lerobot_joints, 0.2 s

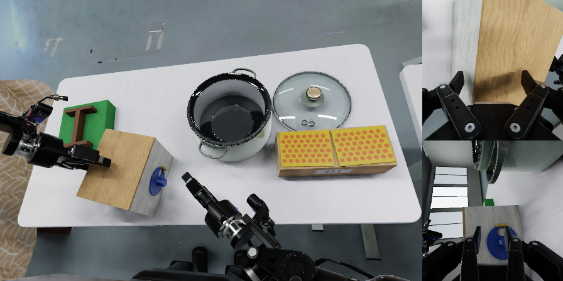R joints 23 -28 3 99 -41 -27 22, 311 -12 111, 66 72 -23, -14 -18 -97, 38. L joints -103 46 51 -86 32 -41 -15, 325 228 149, 1 -50 -87, 3 -86 50, 86. Camera 166 -195 726, 38 20 -90, 10 -98 -18
{"right_j1.pos": 22.7, "right_j2.pos": -28.3, "right_j3.pos": 3.4, "right_j4.pos": 99.4, "right_j5.pos": -41.3, "right_j6.pos": -26.6, "right_j7.pos": 22.3, "right_grip.pos": 43, "left_j1.pos": -102.7, "left_j2.pos": 45.9, "left_j3.pos": 51.1, "left_j4.pos": -86.2, "left_j5.pos": 32.1, "left_j6.pos": -41.4, "left_j7.pos": -14.6, "left_grip.pos": 98}

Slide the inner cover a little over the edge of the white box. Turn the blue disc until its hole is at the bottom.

{"right_j1.pos": 18.1, "right_j2.pos": -17.3, "right_j3.pos": 4.1, "right_j4.pos": 88.9, "right_j5.pos": -37.2, "right_j6.pos": -20.7, "right_j7.pos": 28.1, "right_grip.pos": 43, "left_j1.pos": -102.8, "left_j2.pos": 46.0, "left_j3.pos": 51.1, "left_j4.pos": -86.3, "left_j5.pos": 32.1, "left_j6.pos": -41.4, "left_j7.pos": -14.5, "left_grip.pos": 99}
